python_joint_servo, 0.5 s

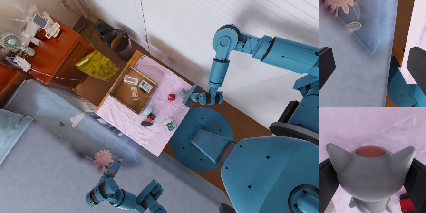R joints -14 98 -47 -98 -121 -61 124, 342 -195 32, 17 -11 -98, -2 99 -12, 55. L joints -118 -87 105 -109 -12 133 -23, 467 427 188, 2 0 -100, 3 -100 0, 72. Camera 429 21 1052, 3 -4 -100, -83 -56 0
right.servo_j([-0.239, 1.715, -0.815, -1.717, -2.112, -1.064, 2.158])
right.gripper.move(0.055)
left.servo_j([-2.055, -1.527, 1.839, -1.901, -0.212, 2.329, -0.401])
left.gripper.move(0.072)

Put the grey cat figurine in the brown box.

right.servo_j([-0.052, 1.690, -0.664, -1.657, -1.900, -1.074, 1.931])
right.gripper.move(0.041)
left.servo_j([-2.059, -1.527, 1.838, -1.898, -0.214, 2.328, -0.400])
